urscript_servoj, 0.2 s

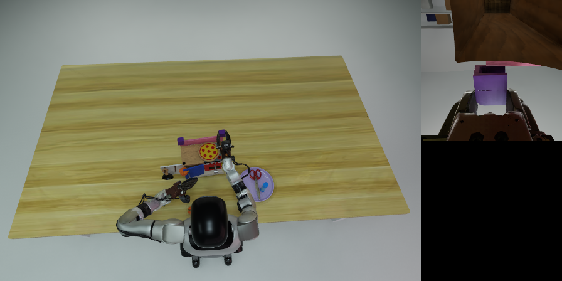R joints -36 -12 21 16 21 0 -19, 455 -74 289, 98 11 19, -11 99 0, 30. L joints -25 82 -65 -24 59 4 49, 228 60 277, 40 -90 19, -49 -4 87, 45. Camera -110 -7 1299, 46 -1 -89, -4 -100 -1
servoj([-0.6263, -0.2153, 0.3689, 0.2769, 0.3718, -0.0016, -0.3336]) # right
rq_move(158) # right
servoj([-0.4429, 1.4259, -1.1296, -0.4246, 1.0238, 0.0712, 0.8492]) # left
rq_move(111) # left

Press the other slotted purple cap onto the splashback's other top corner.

servoj([-0.6157, -0.2107, 0.3743, 0.3212, 0.3622, -0.0507, -0.3152]) # right
rq_move(255) # right
rq_move(107) # left
